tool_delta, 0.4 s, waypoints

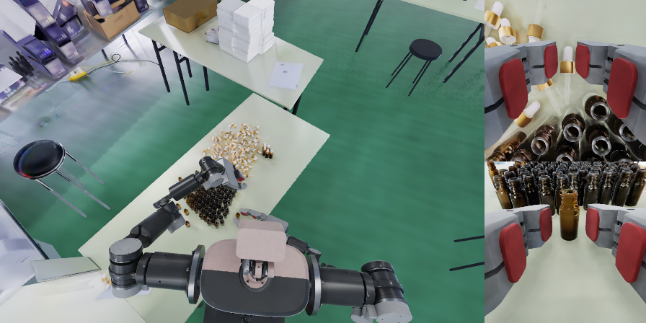R -3 1272 426, -80 32 50, 54 2 84, 46. L 23 1278 624, 39 90 21, 25 12 -96, 27. Camera 1300, 1 86 51, 100 -1 0

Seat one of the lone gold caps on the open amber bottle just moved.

R499500499500500501501 L497501505501500499504
